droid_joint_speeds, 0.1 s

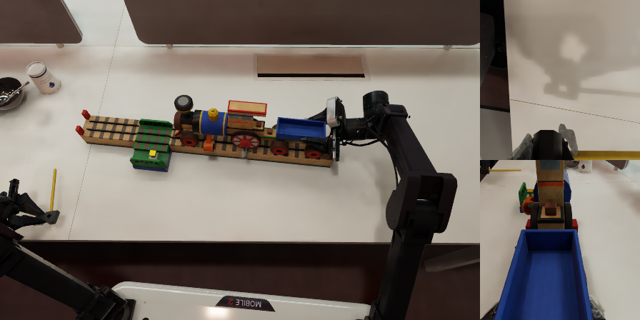R joints 1 133 110 -55 -76 -80, 474 -132 136, 4 97 -25, 100 -4 0, 52. L joints 60 117 92 -85 18 -43, 201 539 64, 6 -45 -89, 96 28 -8, 17. Camera 15 5 878, 43 4 -90, 8 -100 0

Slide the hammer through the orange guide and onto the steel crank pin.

[0.00, 0.00, 0.00, 0.00, 0.00, 0.00, 0.88, -0.28, -0.37, -0.16, -0.05, -0.53, -0.57, 1.00]
